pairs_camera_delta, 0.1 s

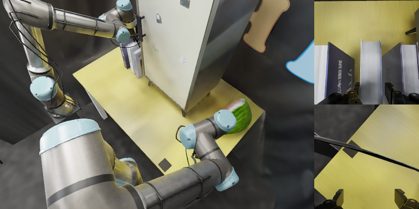R 182 202 867, -16 49 86, 12 -85 51, 88. L -131 -414 1212, 15 39 91, 67 63 -38, 47. Camera 1064, 0 -51 -86

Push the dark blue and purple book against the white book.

R: position x=+0 y=+0 z=+0 grip=-1 | L: position x=-7 y=-37 z=-52 rotation rx=-3.0 ry=-0.9 rz=-3.0 grip=+39
